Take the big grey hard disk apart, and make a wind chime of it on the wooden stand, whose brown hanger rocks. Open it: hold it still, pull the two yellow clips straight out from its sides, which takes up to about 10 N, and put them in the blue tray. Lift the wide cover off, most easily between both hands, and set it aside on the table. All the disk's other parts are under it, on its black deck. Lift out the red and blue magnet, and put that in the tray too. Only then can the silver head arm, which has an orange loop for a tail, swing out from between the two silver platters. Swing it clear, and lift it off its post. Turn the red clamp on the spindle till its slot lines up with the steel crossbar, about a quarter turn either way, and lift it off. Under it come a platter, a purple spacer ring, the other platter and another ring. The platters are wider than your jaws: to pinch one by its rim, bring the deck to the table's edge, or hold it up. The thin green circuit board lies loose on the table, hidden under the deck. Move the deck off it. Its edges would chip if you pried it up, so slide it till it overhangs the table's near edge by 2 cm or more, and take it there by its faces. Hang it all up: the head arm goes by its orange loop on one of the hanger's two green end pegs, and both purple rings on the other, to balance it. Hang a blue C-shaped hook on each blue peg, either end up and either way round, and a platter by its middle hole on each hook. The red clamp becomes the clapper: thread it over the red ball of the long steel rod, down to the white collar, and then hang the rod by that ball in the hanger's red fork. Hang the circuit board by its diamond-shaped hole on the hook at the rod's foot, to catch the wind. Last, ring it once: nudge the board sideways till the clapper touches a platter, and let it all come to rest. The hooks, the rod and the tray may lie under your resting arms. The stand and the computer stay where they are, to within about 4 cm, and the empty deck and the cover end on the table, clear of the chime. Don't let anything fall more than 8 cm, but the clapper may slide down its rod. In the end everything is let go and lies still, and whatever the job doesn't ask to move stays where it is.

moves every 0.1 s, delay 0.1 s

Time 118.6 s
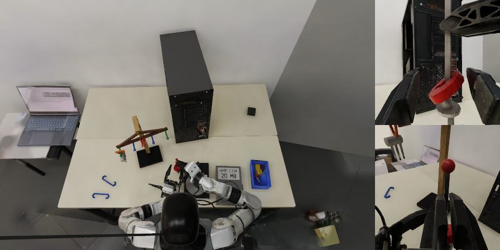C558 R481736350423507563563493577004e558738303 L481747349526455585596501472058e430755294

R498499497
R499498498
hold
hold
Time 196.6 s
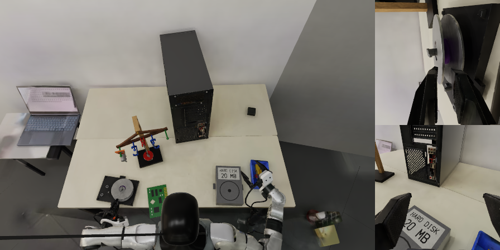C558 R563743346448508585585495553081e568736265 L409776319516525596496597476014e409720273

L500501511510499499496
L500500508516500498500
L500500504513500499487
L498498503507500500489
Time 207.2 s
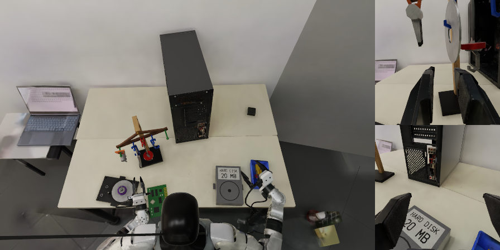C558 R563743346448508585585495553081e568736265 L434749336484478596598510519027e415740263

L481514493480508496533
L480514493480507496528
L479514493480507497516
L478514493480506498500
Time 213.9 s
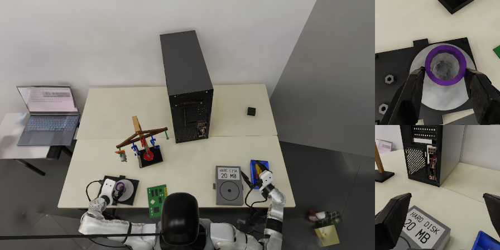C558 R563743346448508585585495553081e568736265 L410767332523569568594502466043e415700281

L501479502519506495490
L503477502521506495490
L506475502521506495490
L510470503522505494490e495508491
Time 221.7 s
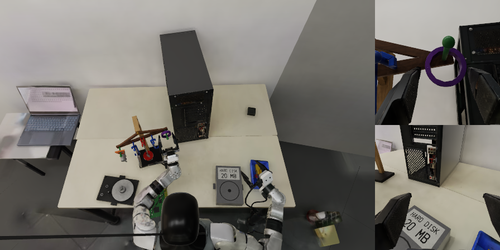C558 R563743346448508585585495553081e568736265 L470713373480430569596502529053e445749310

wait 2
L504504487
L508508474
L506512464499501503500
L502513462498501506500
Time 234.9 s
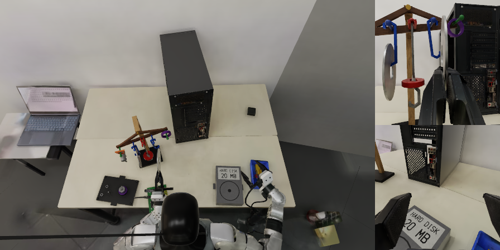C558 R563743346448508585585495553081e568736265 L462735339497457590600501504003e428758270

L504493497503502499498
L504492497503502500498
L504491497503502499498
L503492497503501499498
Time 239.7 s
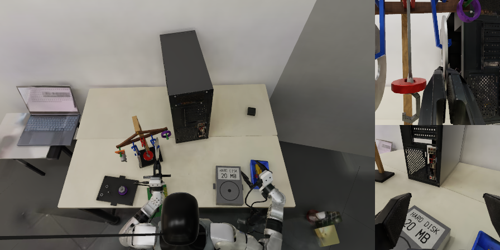C558 R563743346448508585585495553081e568736265 L459737355498455589600500502008e431760280

L500500501499500500514
hold
hold
hold
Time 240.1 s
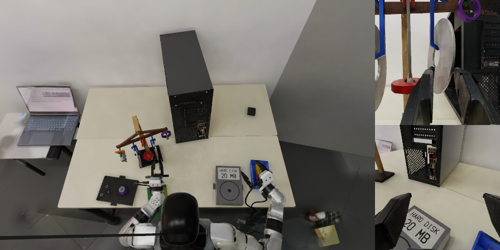C558 R563743346448508585585495553081e568736265 L459738355498455589600500503021e431760279

hold
L500503487
L501507473
L498509466496502501500
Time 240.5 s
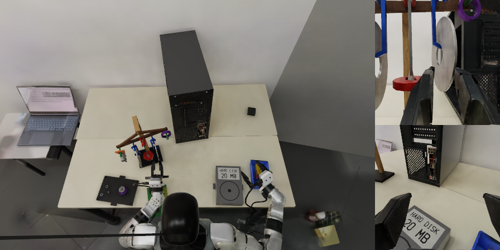C558 R563743346448508585585495553081e568736265 L458740352497457590600500503022e429759276

L496506467492504501500
L489506474486505502500
L484508481482505501500
L479510485480505501500
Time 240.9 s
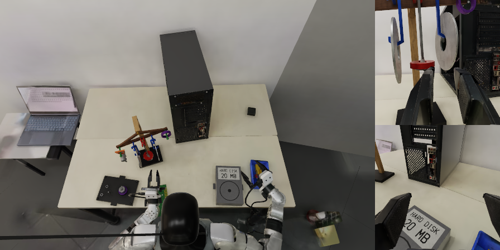C558 R563743346448508585585495553081e568736265 L455743342502468595600504499022e423753266

L476512485480504500500
L471514486480504500533e480451481
L468515487481504500533
L477507493489502499520
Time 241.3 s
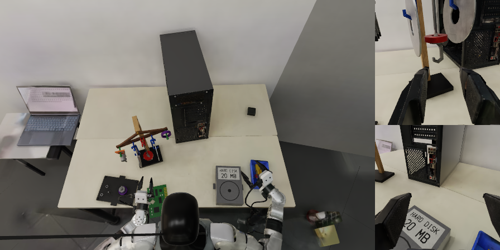C558 R563743346448508585585495553081e568736265 L446749336508496600599506492043e414737259

L476506494491501500509
L471513492488502501506
L472514492488502502500
L470511495490501501500
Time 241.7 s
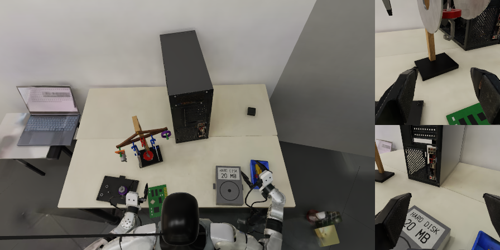C558 R563743346448508585585495553081e568736265 L436755332513516598599505486059e411721258

L467514494488501502500
L469515494488501502500
L467513495489502502500
L464515495488502503500
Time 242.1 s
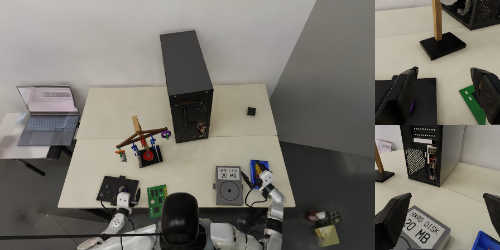C558 R563743346448508585585495553081e568736265 L428760329517530594598503481059e411713260

L466515495489501503500
L467515496489501503500
L468517494487501504500
L468517493486501504500
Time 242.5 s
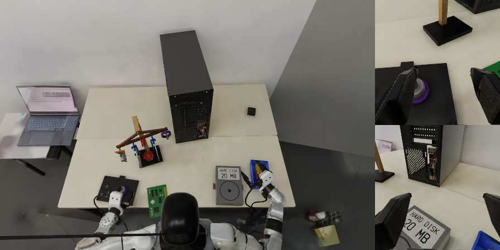C558 R563743346448508585585495553081e568736265 L419766327520544587597502477059e411710262

L476511496491500503500
L479509497492500503500
L480510496491500503500
L480509496491500503500
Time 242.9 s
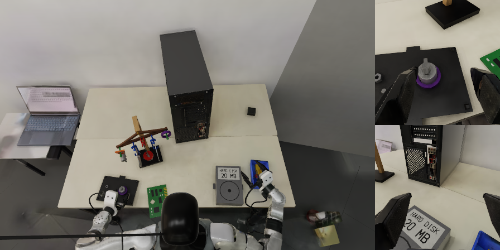C558 R563743346448508585585495553081e568736265 L414769326523554581596501473059e411709263

L481508496492499503500
L482507497494499503500
L484506497495498503500
L484506497491499503500
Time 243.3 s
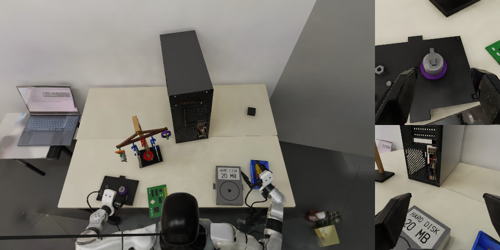C558 R563743346448508585585495553081e568736265 L411772325524561576596500471059e411708265

L485507498487501504500
L485506499486501504500
L487503500492499503500
L488501499497498503500
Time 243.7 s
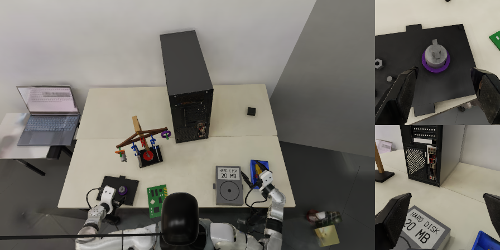C558 R563743346448508585585495553081e568736265 L410774325525571566595497468059e411708267

L490500499499498503500
L490500499500498502500
L490499499500498502500
L490500498500498502500
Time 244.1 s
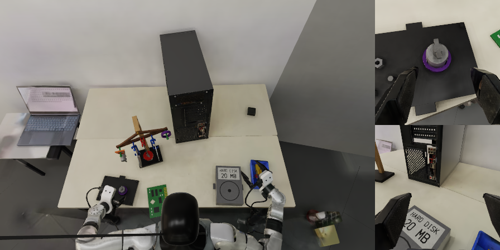C558 R563743346448508585585495553081e568736265 L409774325524572565595497468059e411708267

L492499499
L495499500
L497499500
hold
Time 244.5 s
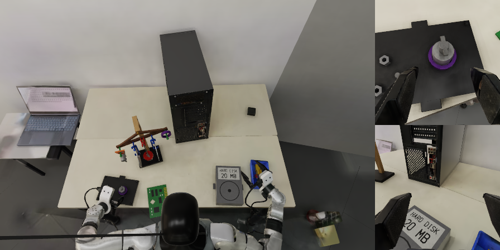C558 R563743346448508585585495553081e568736265 L407774325523572566595499469059e411708267

hold
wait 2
L504508508499500502500
L507516516499499504500
L507519517499499503500
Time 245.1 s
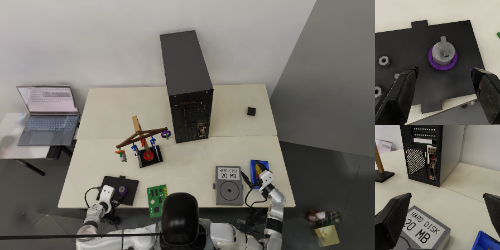C558 R563743346448508585585495553081e568736265 L408776326522573565595499468059e411708269

L503517513
L499514510
L498514509
L497508507
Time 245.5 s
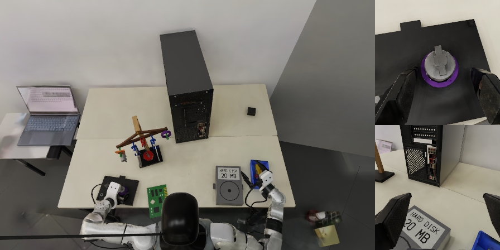C558 R563743346448508585585495553081e568736265 L411783331521574564595500468059e412710281

L496502504
L496499501501499501460
L498500499500500501460
L498500499500500501460
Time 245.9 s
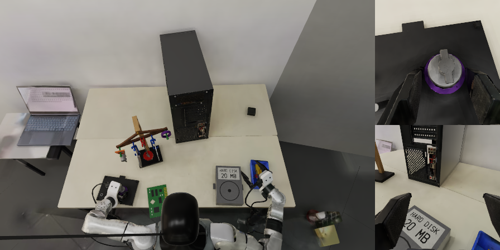C558 R563743346448508585585495553081e568736265 L410783333520573565595501470043e412711284

L499500499500500501460
L500500499500500501460
L500501499500501500460
L501494499
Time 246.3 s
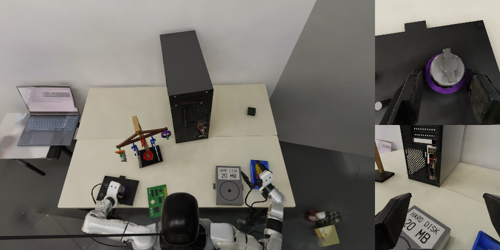C558 R563743346448508585585495553081e568736265 L410783333519573565595502470043e412710282

L500486500
L501483499
L503485497
L504485498
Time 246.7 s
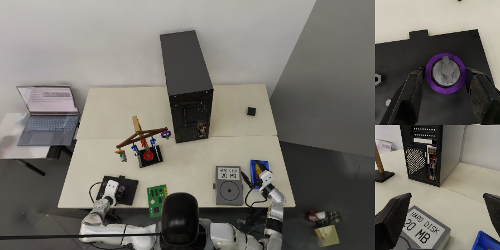C558 R563743346448508585585495553081e568736265 L409778333519572567596502470043e411709277

L504484499
L505482502
L505479504
L505485504
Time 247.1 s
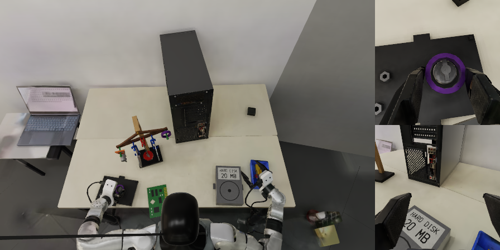C558 R563743346448508585585495553081e568736265 L409773332519573565596501471043e410709269

L505491505
L505495505
L504496505
L504496505
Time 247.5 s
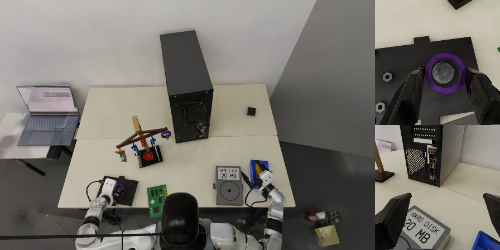C558 R563743346448508585585495553081e568736265 L409771332519574565596501471043e411709267

L503496504
L503496503
L502497502
hold
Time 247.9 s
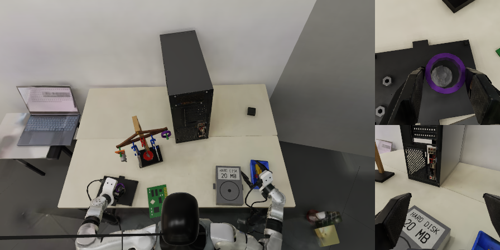C558 R563743346448508585585495553081e568736265 L410770333520573565595502469043e411709267

hold
hold
L500488500503501502490
L500475499507502503490
L501466498512505505490
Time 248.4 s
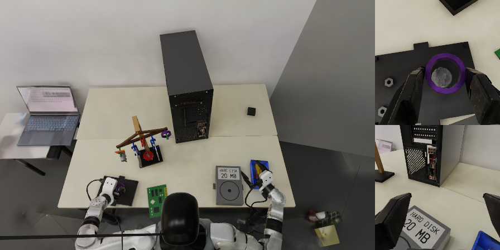C558 R563743346448508585585495553081e568736265 L409766332519571568595504470043e411709264

L503464499516508507490
L506465499518509508490
L508465500520509508490
L512466501520509508490
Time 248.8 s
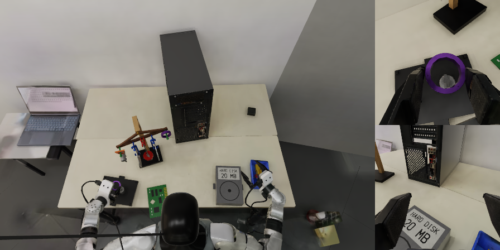C558 R563743346448508585585495553081e568736265 L410754331519557580592518465043e413711254

L513467501520509507490
L517469501520509506490
L518470501520509506490
L521474500520508505490
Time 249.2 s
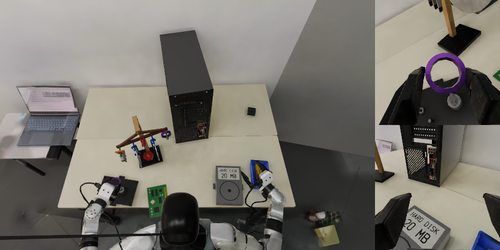C558 R563743346448508585585495553081e568736265 L414743332523537590587534463043e415714248

L523475501520508504490
L527477501520508504490
L530479502520508503490
L534481502520507502490
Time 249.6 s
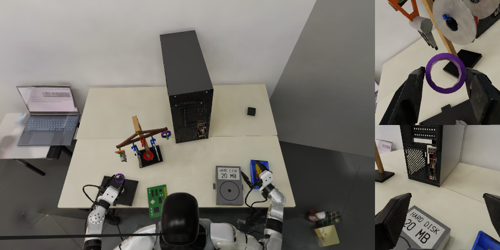C558 R563743346448508585585495553081e568736265 L422734333529515594581548467043e416719246

L537482503520507501490
L540484504519506501490
L541486506519505500490e498524510
L531492503512504499490e499518508
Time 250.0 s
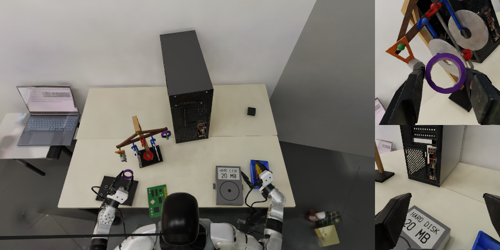C558 R563743346448508585585495553081e568736265 L432727335535493594579556475043e416725247

L531495504510503498490
L535496507511502498490
L536495507512503498490
L536497507510502498490
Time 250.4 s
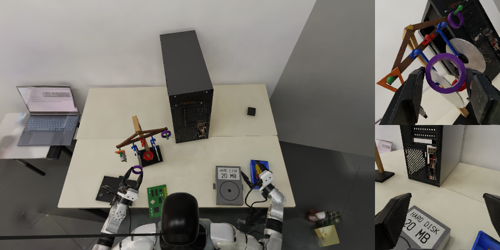C558 R563743346448508585585495553081e568736265 L444722338537473589579559485043e415733254

L537497509510500497490
L540496510511500497490
L539498511509498496490
L538499513508497495490
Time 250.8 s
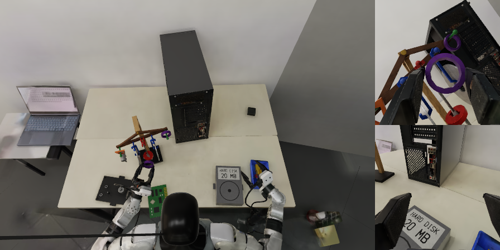C558 R563743346448508585585495553081e568736265 L456718342533457584582557496043e415742267

L538498513508497496490
L535496516507494496490
L531495517506493496490
L526495516505492497490
